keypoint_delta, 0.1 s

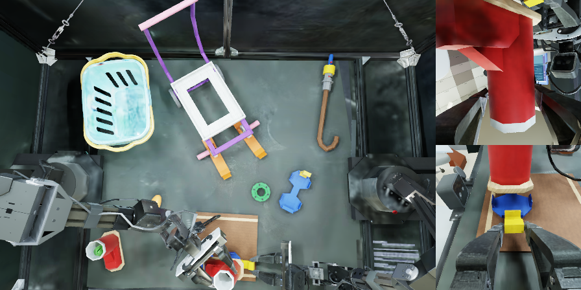R 91 831 -227, -96 28 2, 2 -1 100, 22. L 8 727 -225, 70 27 -66, 71 -16 69, 48. Camera 866, -1 99 15, 100 1 0

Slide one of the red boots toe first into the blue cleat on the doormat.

R500500500500500522500500478 L497507502469510470531495530
